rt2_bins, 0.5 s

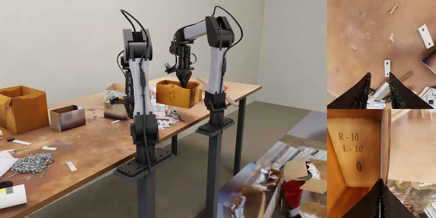R 241 -317 149, 1 -1 -100, 16 -99 1, 2. L 309 -10 55, 0 8 -100, 83 -56 -4, 33. Camera -580 854 454, 60 -74 -29, -78 -63 0

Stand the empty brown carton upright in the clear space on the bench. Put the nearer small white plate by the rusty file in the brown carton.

0 128 128 128 128 128 128 251 128 125 122 125 131 139 165
